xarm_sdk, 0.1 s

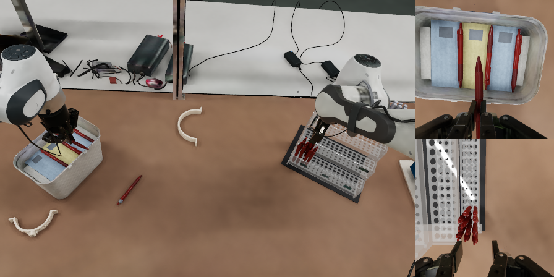R 615 -479 222, -1 3 -100, -87 50 2, 44. L 571 335 236, 3 -6 -100, 88 -47 5, 9. Camera -10 -6 1097, 57 -9 -82, -3 -100 9
right.set_servo_cartesian([614.8, -478.6, 222.2, 178.6, 1.4, -119.8])
right.set_gripper_position(423)
left.set_servo_cartesian([570.7, 334.9, 236.0, 177.2, 2.2, 61.5])
left.set_gripper_position(83)

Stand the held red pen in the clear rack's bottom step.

right.set_servo_cartesian([597.6, -447.4, 236.0, 176.9, 5.3, -117.4])
right.set_gripper_position(426)
left.set_servo_cartesian([564.1, 300.6, 241.7, 176.1, 7.8, 65.5])
left.set_gripper_position(2)
